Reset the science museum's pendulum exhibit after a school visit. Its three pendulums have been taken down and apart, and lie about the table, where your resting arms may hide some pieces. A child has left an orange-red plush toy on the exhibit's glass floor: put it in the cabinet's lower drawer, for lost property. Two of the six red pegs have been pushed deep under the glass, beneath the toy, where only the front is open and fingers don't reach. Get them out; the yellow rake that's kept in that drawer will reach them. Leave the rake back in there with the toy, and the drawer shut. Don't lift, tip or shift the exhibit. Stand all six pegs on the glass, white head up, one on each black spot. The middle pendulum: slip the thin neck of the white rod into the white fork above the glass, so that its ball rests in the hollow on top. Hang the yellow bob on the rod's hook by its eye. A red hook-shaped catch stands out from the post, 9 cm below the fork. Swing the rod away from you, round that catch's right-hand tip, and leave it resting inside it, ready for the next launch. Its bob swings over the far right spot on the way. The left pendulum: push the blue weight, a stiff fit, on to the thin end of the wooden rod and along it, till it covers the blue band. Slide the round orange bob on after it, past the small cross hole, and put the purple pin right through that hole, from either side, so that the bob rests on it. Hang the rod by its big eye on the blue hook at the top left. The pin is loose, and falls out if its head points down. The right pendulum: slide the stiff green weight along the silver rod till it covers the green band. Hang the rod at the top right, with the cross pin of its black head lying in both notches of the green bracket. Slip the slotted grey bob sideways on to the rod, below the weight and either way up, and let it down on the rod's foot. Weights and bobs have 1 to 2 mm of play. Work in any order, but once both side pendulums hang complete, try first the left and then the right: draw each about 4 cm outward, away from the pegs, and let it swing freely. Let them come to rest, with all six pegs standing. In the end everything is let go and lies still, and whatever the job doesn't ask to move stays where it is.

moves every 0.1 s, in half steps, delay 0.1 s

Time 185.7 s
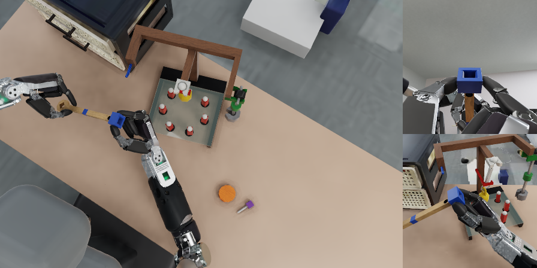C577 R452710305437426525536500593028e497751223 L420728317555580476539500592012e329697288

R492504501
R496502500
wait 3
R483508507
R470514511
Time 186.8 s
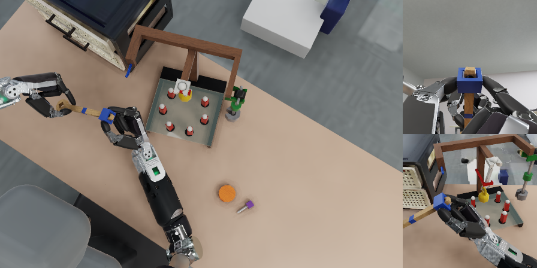C577 R444714309438426525537500593028e491752227 L419728318555580477538501592013e329697288

R454524515 L505498496
R456524514 L503498497
R456524514 L505498496
R462520512 L503498497
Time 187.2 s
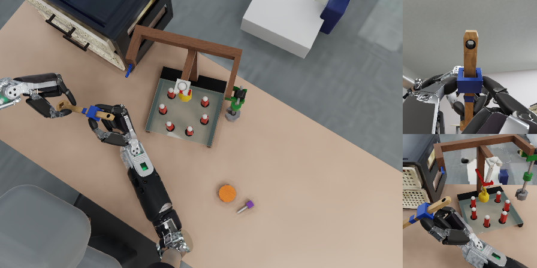C577 R435719312438426525537500593028e484751231 L419728318555580477539500592013e329697288

R471514508 L503498497
R476510506
R486506502
R492502501
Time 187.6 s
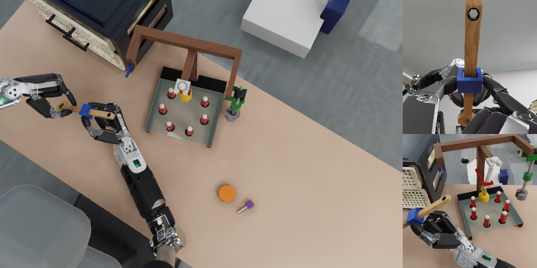C577 R430722314438426525537500593028e481751233 L420728317555580476539500592013e329697288

R496502500
hold
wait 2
R497500499500498500525
R497500499500498500525
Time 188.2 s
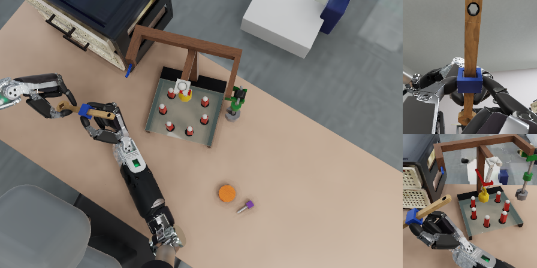C577 R430722314437426525536500593029e480751233 L420728317555580476539500592013e329697288

R498500501500498500517
R503500501500500500506 L497502503
L497502503
L497502503
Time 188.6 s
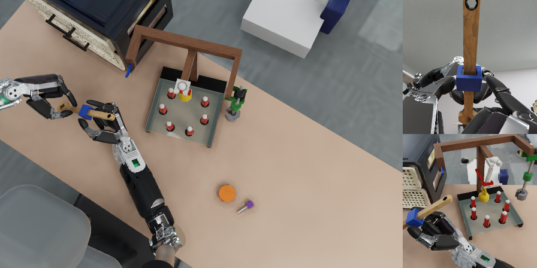C577 R429722314437427524535500594042e480751233 L420727317555580476539500592013e329697288

L497502503
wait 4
R509512496500500500522
R521524493500500500522
R539536483503502488512
R551544476507502475500
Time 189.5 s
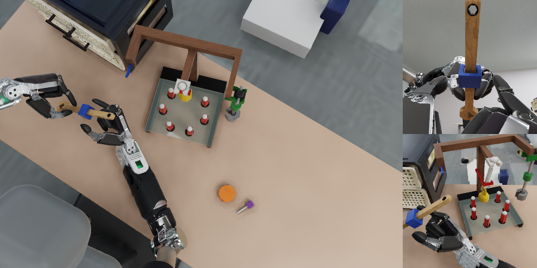C577 R433725313436427524536499593060e483751232 L420728317555580476539500592012e329697288

R553536471514500461500 L497506514
R548524469519498453500 L494512531502498499493
R546518470518498451500 L492518547506496498493
R544518470517500449500 L491524556506498498493
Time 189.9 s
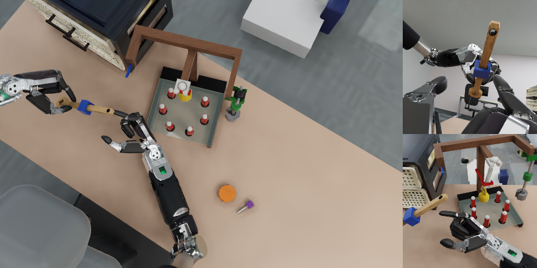C577 R444732307417446518533480592060e496750227 L419729322556580478538499592012e330697289

R542518471519500448500 L493520549504498498493
R543518473520498450500 L495514539504498498493
R543516473518498451500 L498510525
R544516470517500449500 L500508515
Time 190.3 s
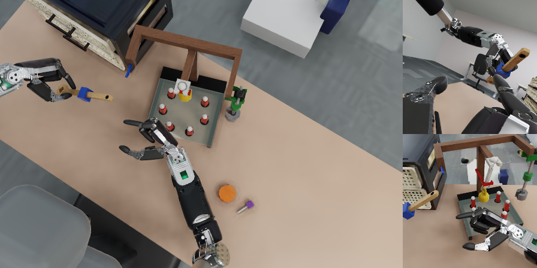C577 R453736301403478512521457588060e510743222 L417733331557580481537496593012e332699290

R544518470517498449500e546470471 L503502507
R546518471518498451500e540470472
R550518470518498451500
R549520468520498450500
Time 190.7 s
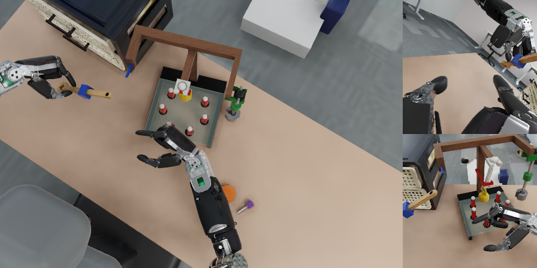C577 R463740295402514511501442581060e520736217 L416734333557580481537495593012e332700291

R549520468520496450500
R551520467518496451500
R555522466518496451500
R555522466518494451500
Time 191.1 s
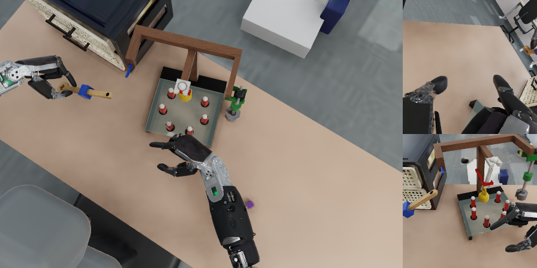C577 R474744288413547514476435572060e528728210 L417734333557580481537495593012e332700291

R556520467518494451500
R556520467518494451500
R555520466518494451500
R555520466518494451500
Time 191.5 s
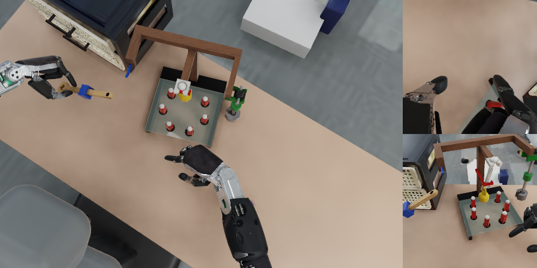C577 R486749281435574519449440562060e533720202 L417734333557580481537495593012e333700291

R558520467519492453500
R558520467519492453500
R555520466516492452500
R555520466516492452500
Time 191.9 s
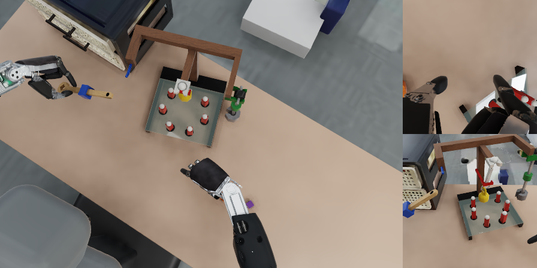C577 R498753274464589528427455550060e536712193 L417734333557580481537495593012e333700291

R557520465516492452500
R557522465516492452500
R555522466517492454500
R553520466514492457500
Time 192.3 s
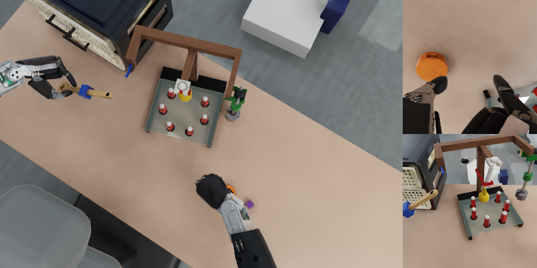C577 R510758268496592539411478541060e537703185 L417734333557580481537495593012e333700291

R540518472510494467500
R530514478507496475500
R522510484504498483500
R516508487503498488500
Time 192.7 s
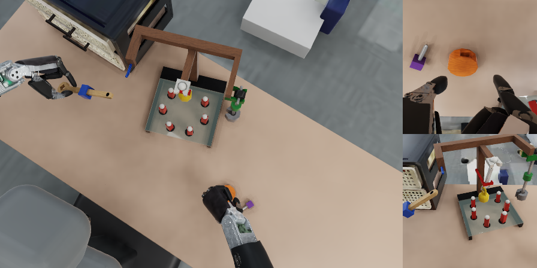C577 R519761263515587547407496537060e537697181 L417734333557580481537495593012e333700291

R508506492501498493500
R501502497
hold
hold
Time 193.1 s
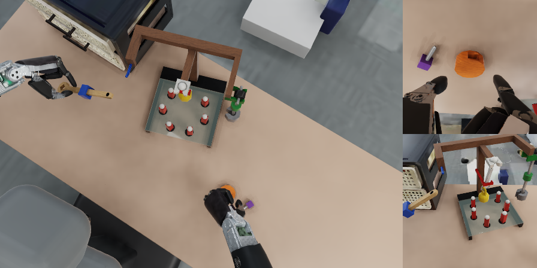C577 R520761262518586548407500536060e537696180 L417734333557580481537495593012e333700291

R502512504
R503522507
R507532512
R509538516
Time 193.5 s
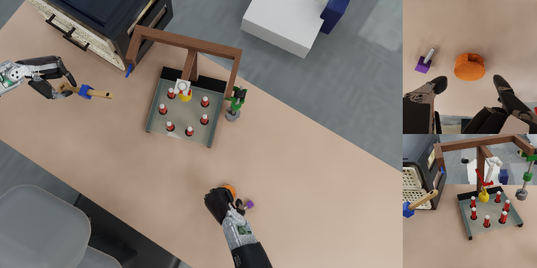C577 R521764263518586548407500536061e537699181 L417734333557580481537495593012e333700291

R506534513
R504526509
R502516506
R502512504
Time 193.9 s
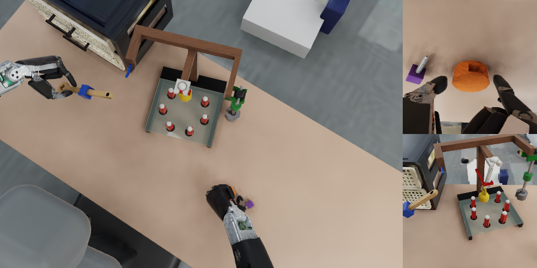C577 R522770265518586548407500536061e536704183 L417734333557580481537495593012e333700291

R499508503
hold
hold
hold
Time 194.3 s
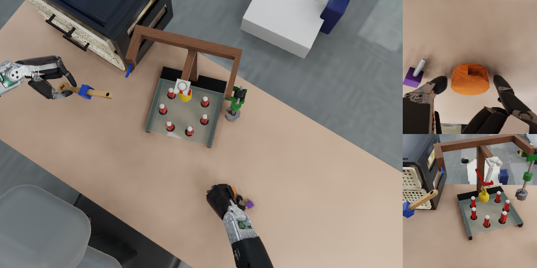C577 R522771265518586548407500536061e536706184 L417734333557580481537495593012e333700291

hold
R500500500500500500460
R500500500500500500460
R502500499500500500460
R502500499500500500460
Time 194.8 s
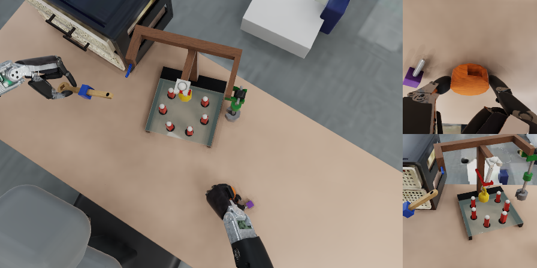C577 R522771265518586548407500536048e536706184 L417734333557580481537495593012e333700291

R500500500500500500460
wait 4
R500484500
R500466500
R487450514496504515490
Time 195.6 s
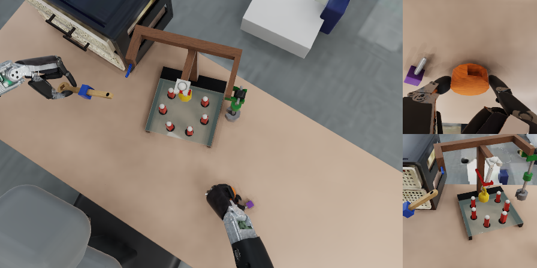C577 R522769265518586547407500536048e536705184 L417734333557580481537495593013e333700291

R473446524491508530490
R463452535489510540490
R457464538485512546490
R456468540484514548490
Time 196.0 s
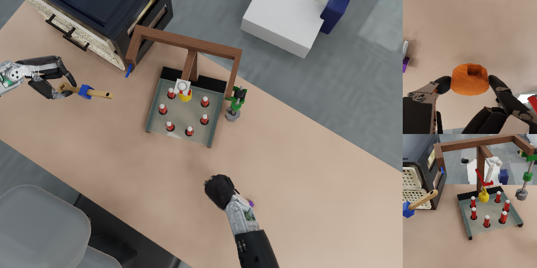C577 R515760270499592539412481543048e537705187 L417734333557580481537495593013e333700291

R456468540484514548490
R458468540484514548490
R458468540484514550490
R457468538484512548490
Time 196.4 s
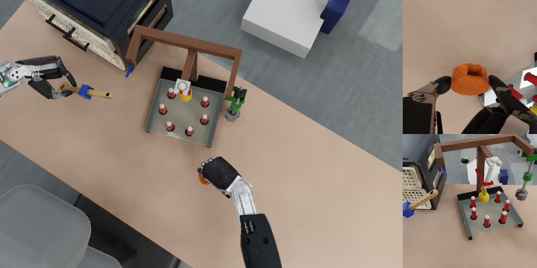C577 R506754278468591528429458556048e536712195 L417734333557580481537495593013e333700291

R457468538484512548490
R457468538484512548490
R456468539482510549490
R456466539482510549490
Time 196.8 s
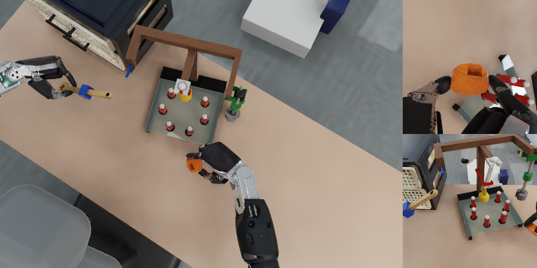C577 R497747285439576521453443568048e534717203 L417734333557580481537495593013e333700291

R457466538482510549490
R457464536482508549490
R457462536483508551490
R457462536483508551490
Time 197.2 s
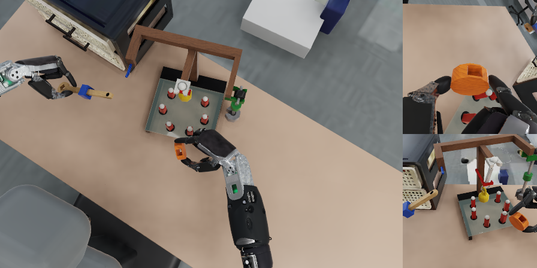C577 R487739293416551517480441578048e531723211 L417734333557580481537495593013e333700291

R458462535482506549490
R458460535483506551490
R460460534483506551490
R462462534483504551490
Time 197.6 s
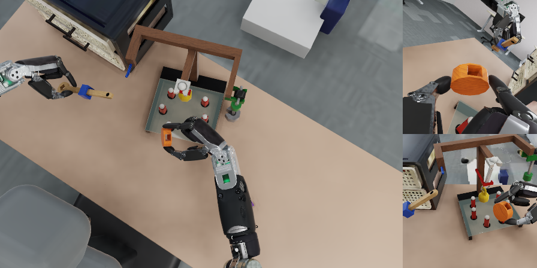C577 R478731300403519517505450586048e525729217 L417734333557580481537495593013e333700291

R462460534483504553490
R460460533483504553490
R461460532483504551490
R461460532483504551490
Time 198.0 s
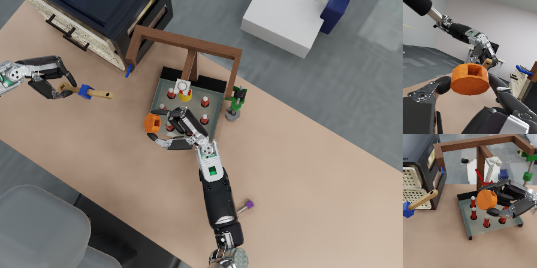C577 R470722307403483520524467591048e518736223 L417734333557580481537495593013e333700291

R460460533483504551490
R459464531484502548490
R459466531486502543490e439532524
R461486525490502528490e448524520
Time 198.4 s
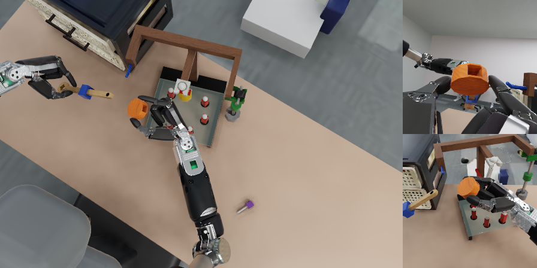C577 R462714314416453526535490593048e508742227 L417734333557580481537495593013e333700291

R465504519496500515490
R477508512
R483506507
R493504503
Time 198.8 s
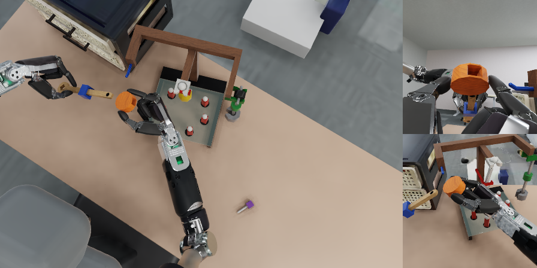C577 R456714318421446528536496593048e501745231 L417734333557580481537495593013e333700291

R496500502
hold
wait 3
R497498503501506497490
R496496506505510496490
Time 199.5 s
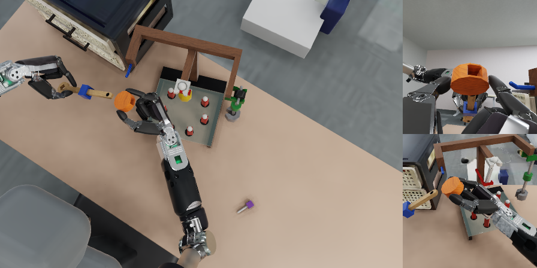C577 R455714318421446529537496593048e500745231 L417734333557580481537495593013e333700291

R495496504506506498490
R495496504503508497490
R496496506504510494490
R495494504507510495490
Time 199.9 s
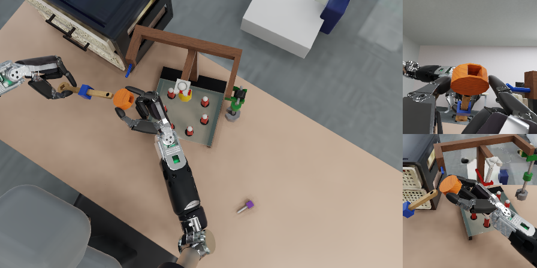C577 R454714319421448533543492590048e499745232 L417734333557580481537495593013e333700291

R498496505505508496490
R495498504502504499490
R493500503502504499490
R491502504501504497490
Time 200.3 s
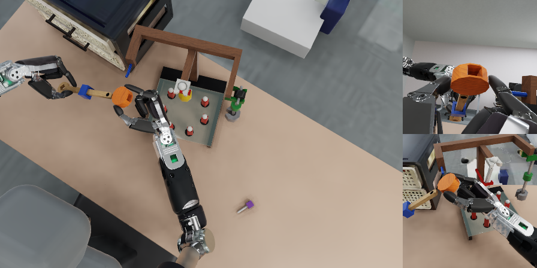C577 R454713320422449536547489587048e499745232 L417734333557580481537495593013e333700291

R494502502
R494502502
R494504502
R493504503
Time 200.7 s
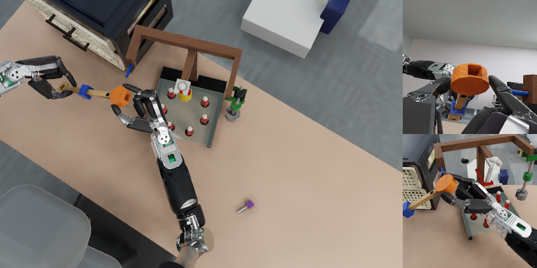C577 R452714321422449537548488587048e498745233 L417734333557580481537495593013e333700291

R492504501
R492504501
R493504503
R493504503
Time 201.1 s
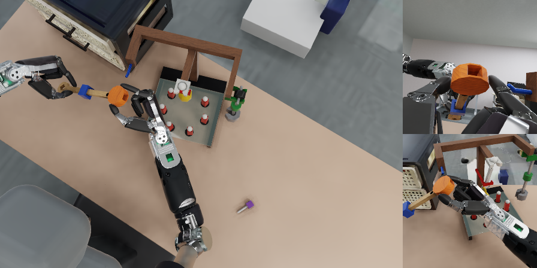C577 R451714321422449537548488587048e497745233 L417734333557580481537495593013e333700291

R496502502
hold
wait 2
R488506503
R477512508
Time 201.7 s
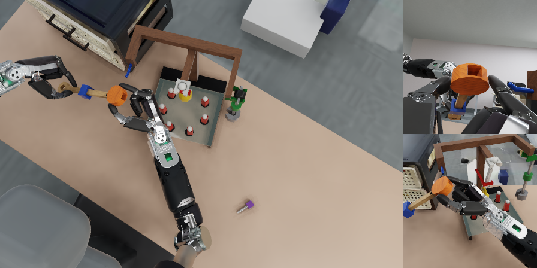C577 R450715322422449537549488587048e496745234 L417734333557580481537495593013e333700291

R465518510
R463520511
R463522511
R459524511
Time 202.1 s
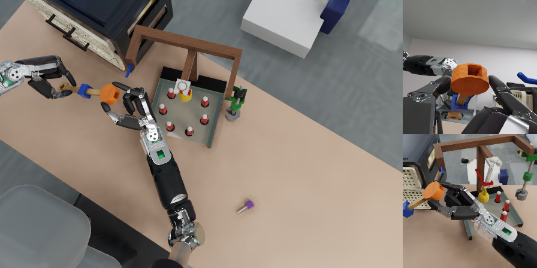C577 R444718324423449537549488586048e492745236 L416734333557580482537496593013e332700291

R463520509 L503498497
R466518508 L503496497
R476514506 L503496497
R482510503 L503496497
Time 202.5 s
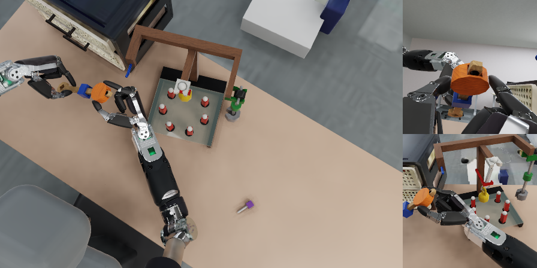C577 R438722326422449537549488586048e488745239 L416735333556580482536496593013e332700291

R489506500 L503496497
R494504501 L504498498
R496504500
R496504500
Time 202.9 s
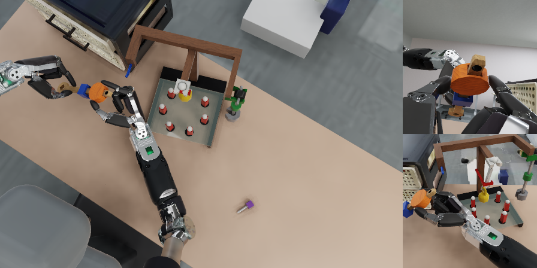C577 R437722327422449537549488586048e487745240 L416734333557580481537496593013e332700291

R496504500
R496504500
R497502499
R497502499
R497504499500500500525
R497504499500500500525
R496502500500500500520
R500500500500500500506 L496502502
